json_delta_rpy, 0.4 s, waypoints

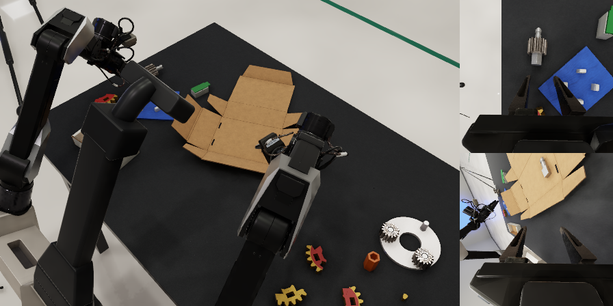R 423 -86 150, 18 67 -72, -4 -72 -69, 67. L 440 490 56, 62 -1 -78, 0 -100 2, 43. Camera -106 -516 964, 45 47 -76, 72 -69 0

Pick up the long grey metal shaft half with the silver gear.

{"right": {"position": {"x": 0.0, "y": 0.0, "z": 0.2}, "rotation": {"roll": 0.0, "pitch": -0.1, "yaw": 0.1}, "grip": 0.70}, "left": {"position": {"x": 27.1, "y": 8.0, "z": -6.2}, "rotation": {"roll": 0.2, "pitch": -3.1, "yaw": -1.1}, "grip": 0.45}}
